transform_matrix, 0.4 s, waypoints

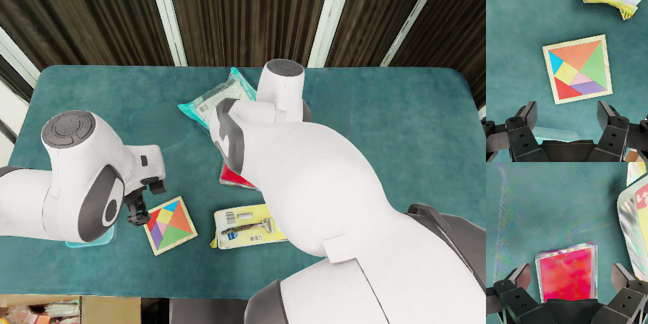R 545 -21 58, -20 8 -98, -96 20 21, 85. L 403 244 151, 0 -1 -100, -94 -34 0, 63. Camera 203 -8 849, 41 4 -91, 8 -100 -1
right matrix: -0.210 -0.956 -0.203 0.545 -0.977 0.197 0.080 -0.021 -0.037 0.215 -0.976 0.058; gripper: 0.085
left matrix: 0.343 -0.939 -0.001 0.403 -0.939 -0.343 -0.007 0.244 0.006 0.004 -1.000 0.151; gripper: 0.063

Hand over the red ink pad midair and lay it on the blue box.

right matrix: -0.150 -0.966 -0.208 0.545 -0.988 0.138 0.074 -0.017 -0.043 0.217 -0.975 0.019
left matrix: 0.343 -0.939 -0.002 0.403 -0.939 -0.343 -0.008 0.243 0.007 0.005 -1.000 0.151
